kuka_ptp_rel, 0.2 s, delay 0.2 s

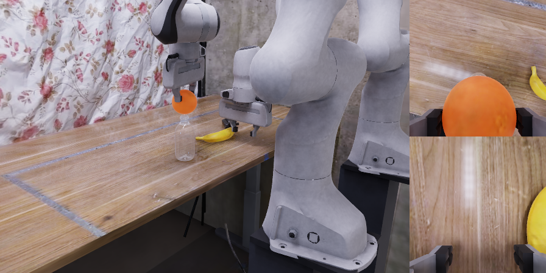R joints -8 18 15 -151 -25 168 -12, 407 -157 46, 1 0 -100, 100 -2 1, 64. L joints -13 2 -7 -137 1 140 9, 464 82 202, 0 1 -100, 26 -96 -1, 69. Camera -295 907 436, 61 -73 -31, -77 -64 0

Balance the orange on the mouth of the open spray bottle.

R: PTP_REL {A1 0.70, A2 3.08, A3 0.36, A4 6.85, A5 1.72, A6 -4.62, A7 1.36}
R: GRIP(71.7)
L: PTP_REL {A1 0.01, A2 0.43, A3 -0.07, A4 -0.12, A5 0.10, A6 0.58, A7 -0.14}
L: GRIP(58.9)
